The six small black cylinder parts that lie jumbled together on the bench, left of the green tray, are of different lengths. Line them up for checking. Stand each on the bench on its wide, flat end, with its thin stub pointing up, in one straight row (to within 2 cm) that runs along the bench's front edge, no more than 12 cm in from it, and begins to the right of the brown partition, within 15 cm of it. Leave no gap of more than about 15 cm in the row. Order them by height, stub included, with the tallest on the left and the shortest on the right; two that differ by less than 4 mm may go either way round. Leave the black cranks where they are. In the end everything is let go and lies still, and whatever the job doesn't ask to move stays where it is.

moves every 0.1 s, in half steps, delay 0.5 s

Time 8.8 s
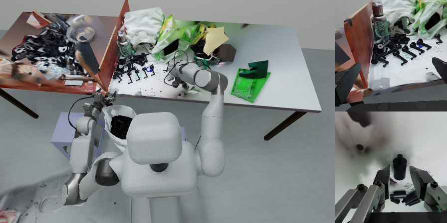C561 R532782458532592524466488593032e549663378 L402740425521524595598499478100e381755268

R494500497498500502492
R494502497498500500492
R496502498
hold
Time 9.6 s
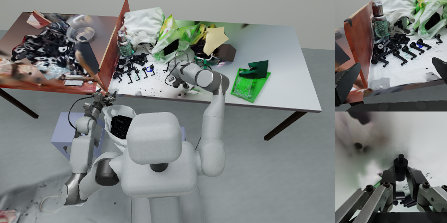C561 R532783458531592524464488592019e551664378 L402740425521524595598499478100e381755268

R494460497504500504490
R488440499507502507490e534468484
R456440499516512520490e553472480
R422452497524518533490
R392472494529522546490
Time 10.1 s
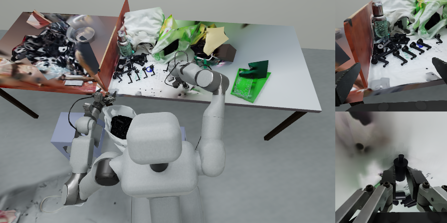C561 R532783458532592524464489592019e552664378 L402740425521524595598499478100e381755268

R374486492530524554490
R367498487525524559490
R369502487521524561490e540536501
R376502490517522562490
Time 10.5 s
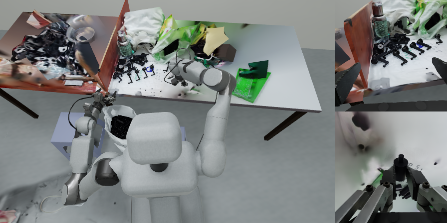C561 R526774458524592530471477593019e559660375 L402740425521524595598499478100e381755268

R373504487513520566490
R371504487506520569490
R369504487502516569490e509592511
R374502492498514570490e497594510
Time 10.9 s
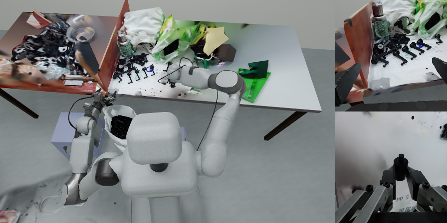C561 R504771458498589546500454589019e570662373 L402740425521524595598499478100e381755268

R376504494496512570490
R384508497491508565490
R392514496489504561490
R427522506491502543490e470596497
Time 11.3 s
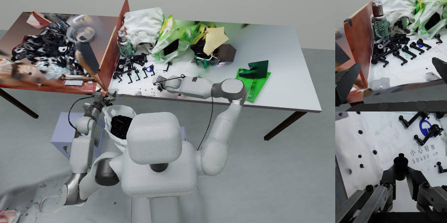C561 R473771456462571559541456580019e578683375 L402740425521524595598499478100e381755268

R455540503493502525490e475578493
R485538510497504512490
R496542504
R503534506
